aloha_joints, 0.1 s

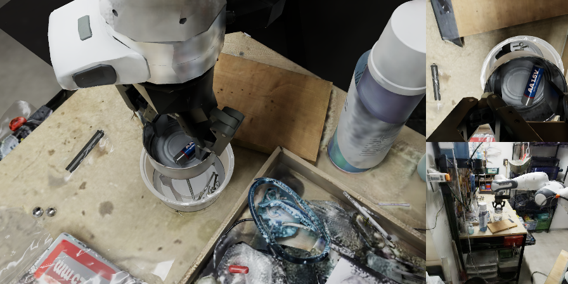R joints 1 44 -10 -60 8 104 22, 756 -68 112, 0 0 -100, 51 86 0, 53. Camera 985 -31 552, -45 0 -89, 0 100 0
[0.018, 0.761, -0.183, -1.044, 0.135, 1.807, 0.380, 0.60]

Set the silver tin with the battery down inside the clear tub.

[0.014, 0.786, -0.178, -1.010, 0.143, 1.803, 0.382, 1.00]
